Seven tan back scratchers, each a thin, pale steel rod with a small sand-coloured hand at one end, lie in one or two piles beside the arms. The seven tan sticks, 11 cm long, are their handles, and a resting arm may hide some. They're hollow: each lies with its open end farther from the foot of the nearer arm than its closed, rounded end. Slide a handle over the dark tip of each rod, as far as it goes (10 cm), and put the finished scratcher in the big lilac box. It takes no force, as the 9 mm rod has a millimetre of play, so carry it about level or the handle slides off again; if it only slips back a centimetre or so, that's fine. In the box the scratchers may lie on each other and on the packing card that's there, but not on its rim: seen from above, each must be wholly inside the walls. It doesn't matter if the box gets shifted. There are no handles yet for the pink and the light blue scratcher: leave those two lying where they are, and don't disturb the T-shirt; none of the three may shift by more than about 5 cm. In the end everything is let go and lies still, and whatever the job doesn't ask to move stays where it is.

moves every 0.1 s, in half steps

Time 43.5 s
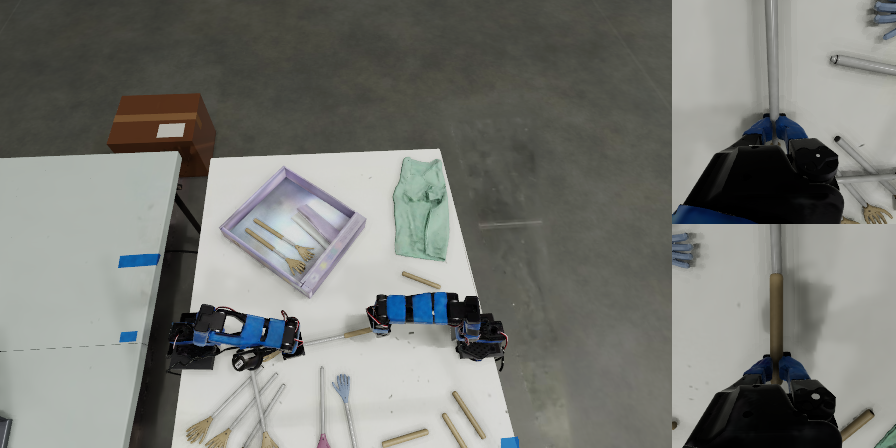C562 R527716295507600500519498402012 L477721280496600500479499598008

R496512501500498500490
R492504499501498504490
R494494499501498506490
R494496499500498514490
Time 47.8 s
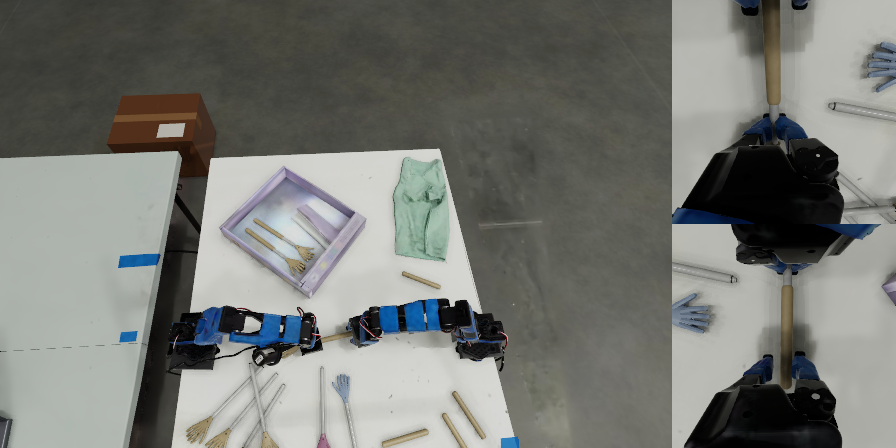C562 R512718289477597500522505403025 L487724283502600500478501598008

R514464486499502494500 L513478518499478492492
R523474454497502492500 L519462542498458488492
R531490428494502489500 L524450559497444484492
R543500404494498489500 L522448575497434482492
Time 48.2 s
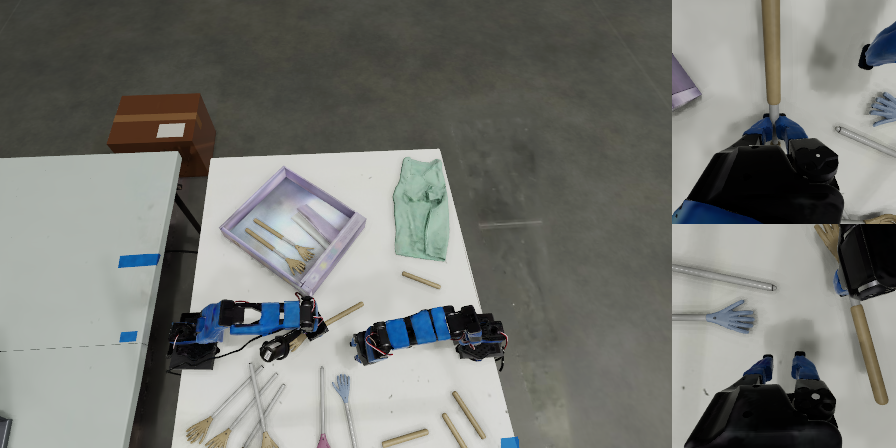C562 R514712276477597496522501402025 L492717292511599500449505586008

R548504395492500491500 L517450582495428485492
R562508397494498489505 L514448587495428481492
R571508401494498489505 L510450589496428478492
R579510412496498488505 L503458595496428474492
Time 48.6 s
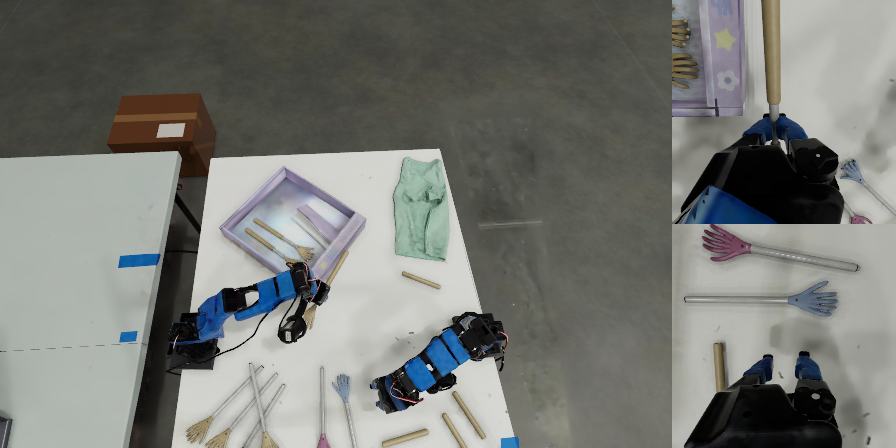C562 R526712253481598488522493403029 L494706310524597507414518548008

R583512422498498488500 L501466597499428470492
R580522441500498488500 L492484599496428474492
R576532453500498490500 L486492600494428477492
R567546473504500489500 L474502599493428479492
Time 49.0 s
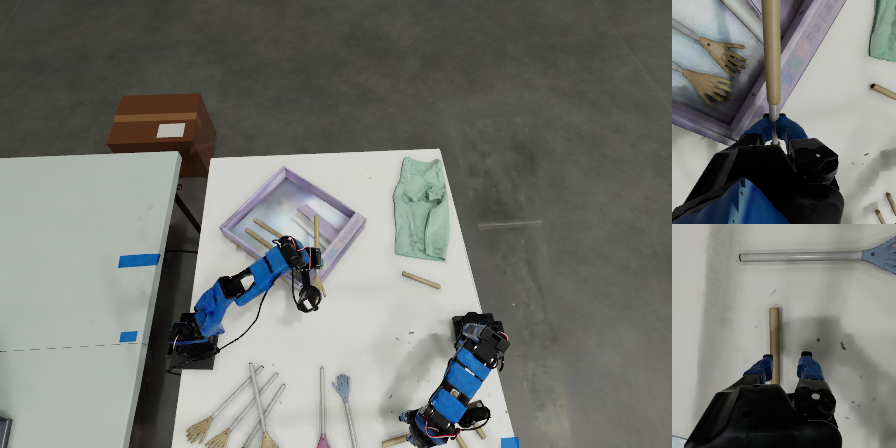C562 R541716238486598483524487404031 L493703331535592520407536498008

R558554485508500489500 L467508598493428479492
R540544498509502491500 L461504595494432477492
R527532506509502492500 L458504592496434476492
R514522514509504492500 L454516578491440481492
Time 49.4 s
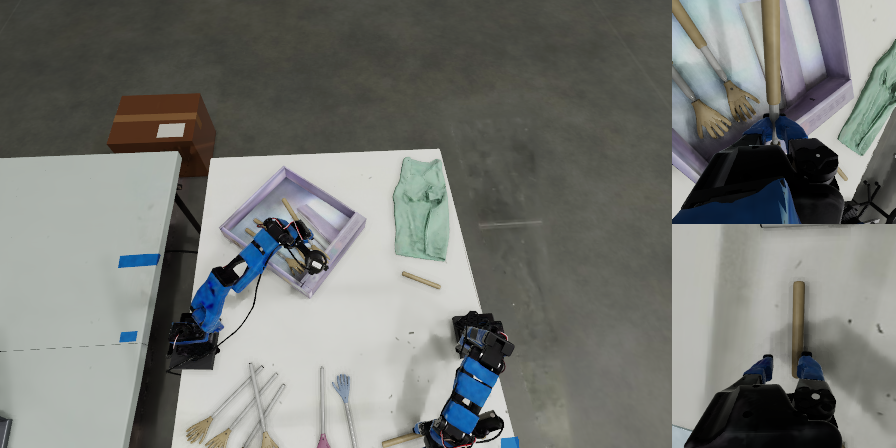C562 R548720234487597481525485404031 L485703350537586535427550454008

R507516517509502494500 L452528568490446485492
R503512518509504494500 L457524558494456487492
R503512516507504495500 L461514549499462484492
R501512518507504495500 L473516531498474490492
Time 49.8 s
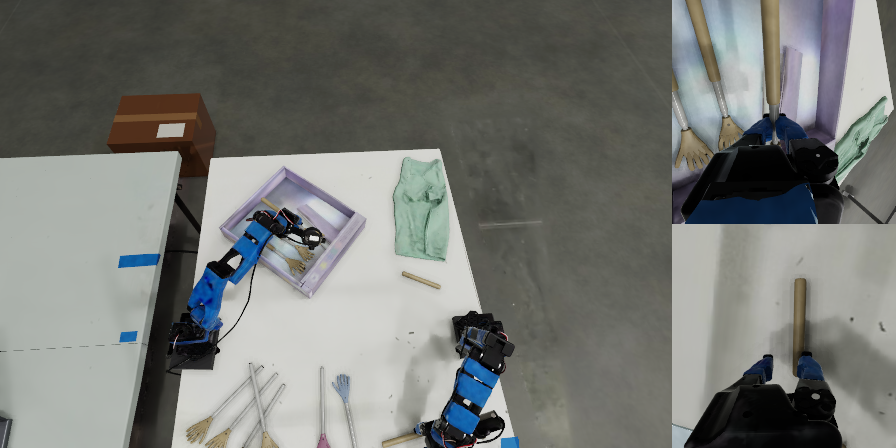C562 R549721234488598482525485404031 L477707362535583544450556434008

R501512518509504494500 L479520518495484497492
R500508512506504497500 L491512508498492498492
R501504508 L496510501
R501502506 L498506498
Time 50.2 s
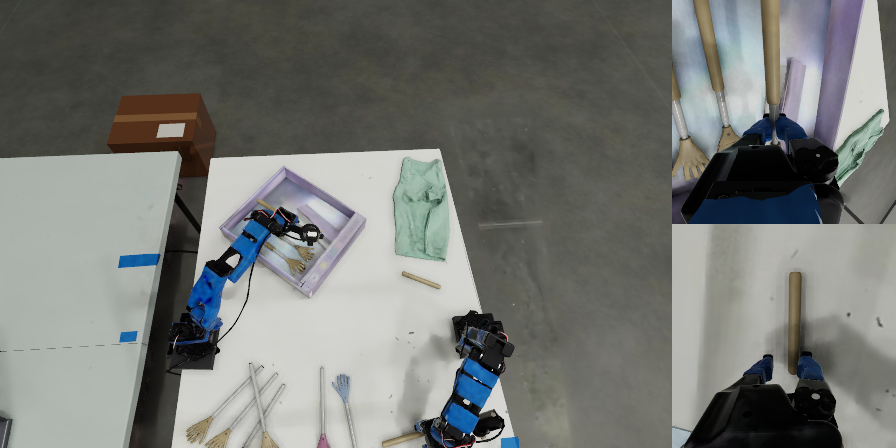C562 R549722235489598484525487404031 L476708363534583545453556432008

L498504498
L500504498
hold
hold
hold
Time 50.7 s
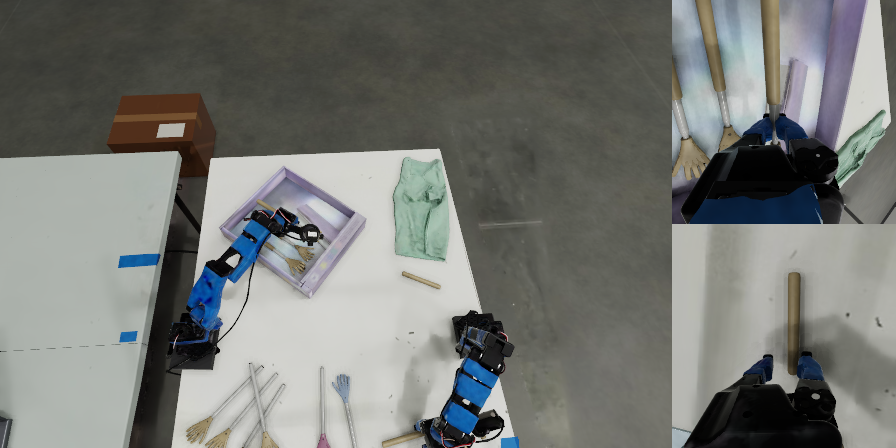C562 R549722235489598484524487404031 L476709363533583545454556431008

hold
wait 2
R500516500 L500520500498502502492
R500532502 L500540498497506507492
R503534508 L497564496493506509492
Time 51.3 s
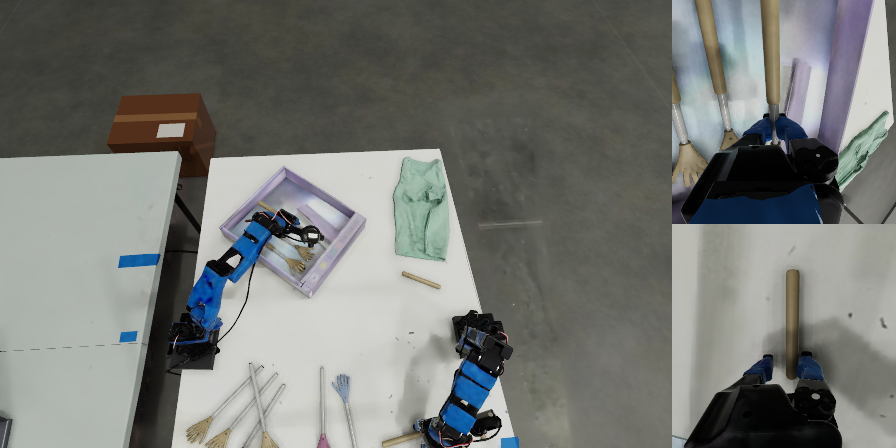C562 R549725235489598484524487404031 L476713364533583544453555431008

R503528508 L497578496492506511492
R499516508500502500500 L497558496493504507492
R497510517502504500500 L498532498
R497510521504506497469 L500508500500502502516
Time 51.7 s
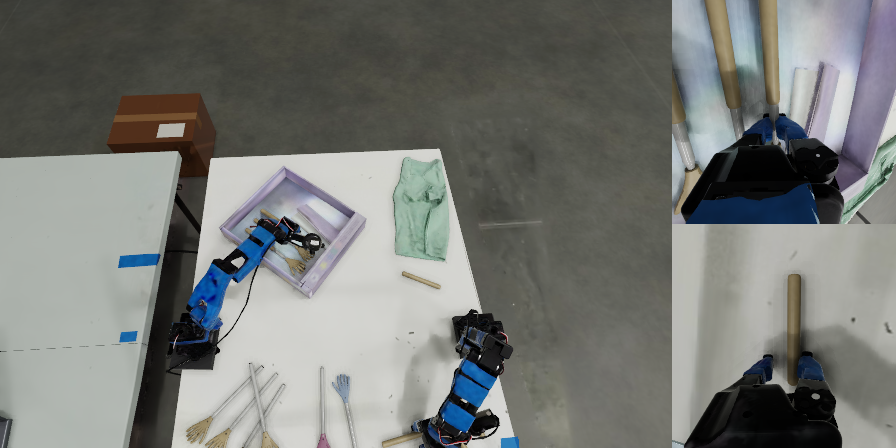C562 R548726235487597481522484404025 L476723363531586541450551430009

R500512522506506497469 L500496500502502500516
R502504512504502497481 L500496498502502500512
R501494504502500500489 L498498498
R501488504502498500489 L498490498
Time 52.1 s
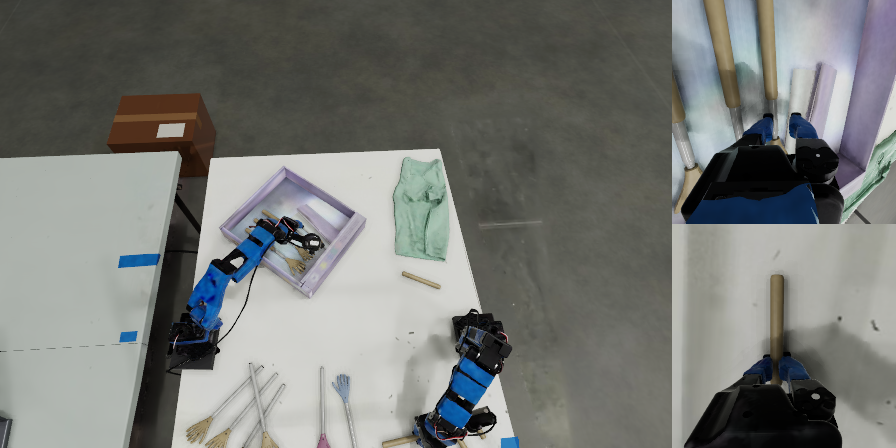C562 R548726238488598483520486403012 L476721363531585542450553431022

R499484504502496500489 L498480498
R488470516504498499490 L514464486498504498500
R478456526506500499490 L528456471494506499500
R458444543506502499490 L550450447493510497500
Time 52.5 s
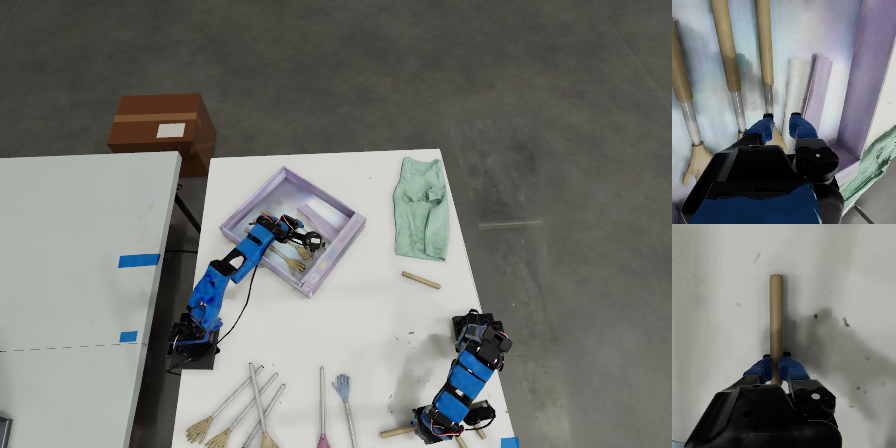C562 R545722244492599491520493402012 L478716359531587538449549429022

R447440559508502499490 L565454425491514495500
R445444576508506497490 L566468406486518500500
R451448585507506495490 L565476398484520503500
R461460595507506491490 L561476387486520502500
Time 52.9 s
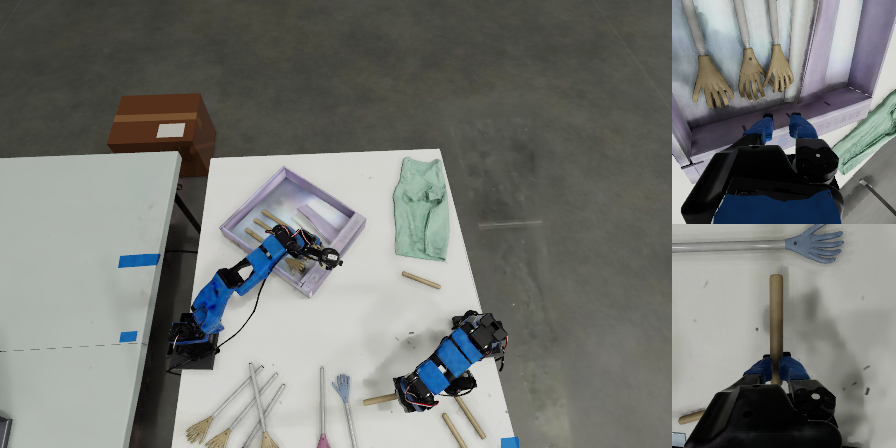C562 R536712260498600499518500402012 L490708341535590526442542430022

R466472601504506489490 L554478380486520502500
R481488608504506485490 L544484371486520504500
R494500612501506480490 L537488368486520504500
R506500602499508480490 L523496365487522510500
